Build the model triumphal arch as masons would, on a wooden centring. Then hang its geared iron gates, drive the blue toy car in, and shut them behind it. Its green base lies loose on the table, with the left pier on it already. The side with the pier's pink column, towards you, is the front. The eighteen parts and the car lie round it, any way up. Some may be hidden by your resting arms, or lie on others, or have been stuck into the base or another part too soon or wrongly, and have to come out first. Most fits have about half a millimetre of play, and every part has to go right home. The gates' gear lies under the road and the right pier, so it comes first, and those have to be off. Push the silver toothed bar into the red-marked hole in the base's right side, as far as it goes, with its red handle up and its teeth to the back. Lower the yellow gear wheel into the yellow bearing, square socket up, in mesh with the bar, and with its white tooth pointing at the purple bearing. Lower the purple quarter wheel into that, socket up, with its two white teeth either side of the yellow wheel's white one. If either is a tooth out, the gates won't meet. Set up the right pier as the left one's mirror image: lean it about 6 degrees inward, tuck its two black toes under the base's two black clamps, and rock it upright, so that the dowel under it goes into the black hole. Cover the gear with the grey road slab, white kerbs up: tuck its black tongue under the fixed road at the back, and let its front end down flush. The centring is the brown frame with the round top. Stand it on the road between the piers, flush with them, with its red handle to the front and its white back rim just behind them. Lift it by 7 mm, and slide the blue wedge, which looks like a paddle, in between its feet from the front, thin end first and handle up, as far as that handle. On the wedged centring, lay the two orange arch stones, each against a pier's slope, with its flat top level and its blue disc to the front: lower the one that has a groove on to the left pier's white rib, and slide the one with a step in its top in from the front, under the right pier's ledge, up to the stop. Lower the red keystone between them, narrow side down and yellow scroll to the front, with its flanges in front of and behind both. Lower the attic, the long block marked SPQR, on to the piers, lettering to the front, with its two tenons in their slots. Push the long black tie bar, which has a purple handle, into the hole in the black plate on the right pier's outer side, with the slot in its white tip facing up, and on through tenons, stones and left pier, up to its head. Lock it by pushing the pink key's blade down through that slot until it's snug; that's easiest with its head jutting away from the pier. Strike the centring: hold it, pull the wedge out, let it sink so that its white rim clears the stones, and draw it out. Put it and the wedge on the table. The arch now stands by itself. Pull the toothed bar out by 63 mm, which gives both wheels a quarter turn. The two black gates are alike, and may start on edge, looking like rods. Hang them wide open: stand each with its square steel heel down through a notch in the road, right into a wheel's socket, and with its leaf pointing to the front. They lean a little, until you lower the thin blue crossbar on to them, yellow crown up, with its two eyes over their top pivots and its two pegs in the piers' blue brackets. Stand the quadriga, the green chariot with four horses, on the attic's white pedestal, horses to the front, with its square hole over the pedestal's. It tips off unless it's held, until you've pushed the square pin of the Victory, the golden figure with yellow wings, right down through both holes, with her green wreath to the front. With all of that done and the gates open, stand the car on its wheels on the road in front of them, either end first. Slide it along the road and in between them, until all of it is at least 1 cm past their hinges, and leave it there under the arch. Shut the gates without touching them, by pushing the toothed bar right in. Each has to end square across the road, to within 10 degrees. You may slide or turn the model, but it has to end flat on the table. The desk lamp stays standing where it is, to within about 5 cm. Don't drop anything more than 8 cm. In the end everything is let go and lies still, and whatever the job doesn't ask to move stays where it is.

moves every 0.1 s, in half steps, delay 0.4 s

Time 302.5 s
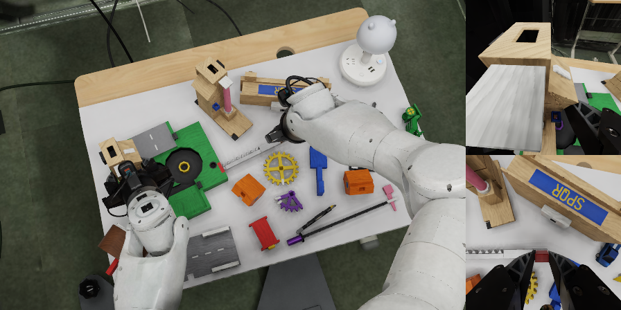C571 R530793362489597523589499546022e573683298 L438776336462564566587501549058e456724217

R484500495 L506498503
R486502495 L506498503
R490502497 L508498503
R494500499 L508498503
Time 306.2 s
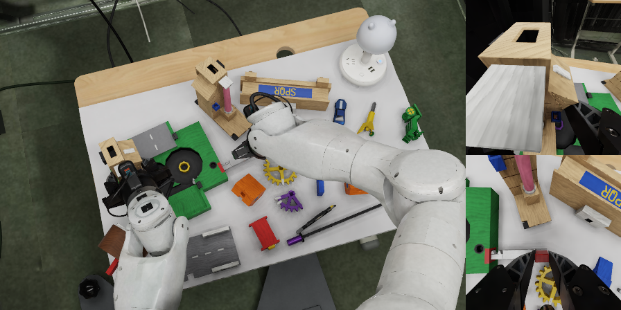C571 R512793353491597524589497545022e569688298 L438776336462564566587501549058e456724217

R489500493 L508498503
R489500493 L508498503
L508498503
L508498503
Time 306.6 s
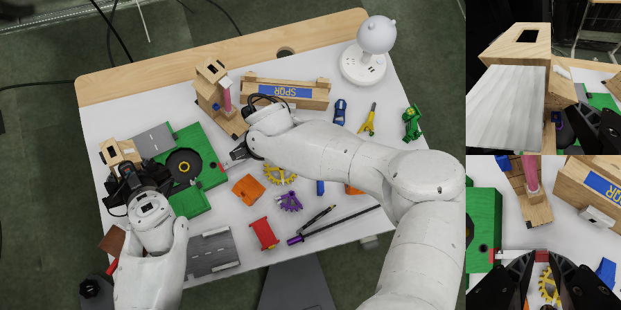C571 R511793353490597524589498545022e568688298 L438776336462564566587501549058e456724217

L508498503
L508498503
L508498503
L508498503
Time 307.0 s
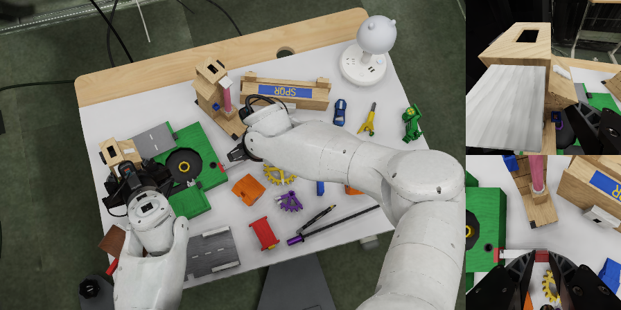C571 R509793352489597523589499546022e568688298 L438776336462564566587501549058e456724217

R492500495 L508498503
R483500490 L508498503
R475500488 L508498503
R469500485 L508498503
R471500487 L508498503
R473500487 L508498503
R479500490 L508498503
R479500490 L508498503
